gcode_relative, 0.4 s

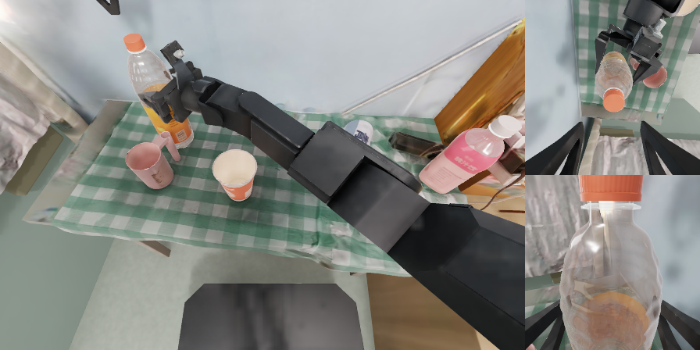R 636 252 183, 43 90 -8, 90 -44 -2, 80. L 643 250 346, 1 0 -100, -100 2 -1, 57. Base. Camera 220 23 521, 50 0 -87, 0 -100 0

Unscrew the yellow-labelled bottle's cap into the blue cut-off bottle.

T1 G91 G1 X0.8 Y-1.2 Z0.4 A-0.3 B-0.2 C0.0 S70.1
T2 G91 G1 X0.4 Y-3.6 Z-3.9 A-0.6 B0.5 C-0.1 S58.0
